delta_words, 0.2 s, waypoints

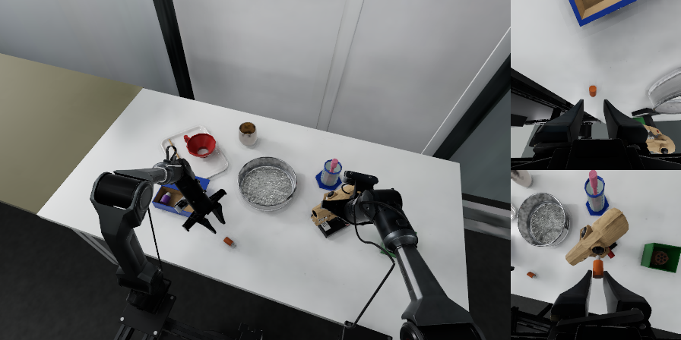R 239 733 370, -3 94 34, 97 11 -22, 17. L -124 861 401, 44 82 -37, 63 1 78, 33. Camera 928, 0 82 58, 100 1 0

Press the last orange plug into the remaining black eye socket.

R right 2 down 9 away 11 tipaway 1 ccw 1 tipleft 1 close 15 L right 11 down 23 near 11 tipaway 0 open 1
